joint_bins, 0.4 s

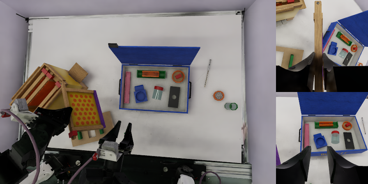R joints 75 81 73 -42 75 44, 237 -60 268, 97 -11 -20, -10 -99 9, 33. L joints -42 79 96 -68 -32 -72, 286 134 317, 74 5 -67, 46 -76 46, 14. Camera 327 -194 896, 5 13 -99, 4 -99 -13

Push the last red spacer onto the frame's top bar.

92 133 124 127 113 151 79 128 128 128 128 128 128 0
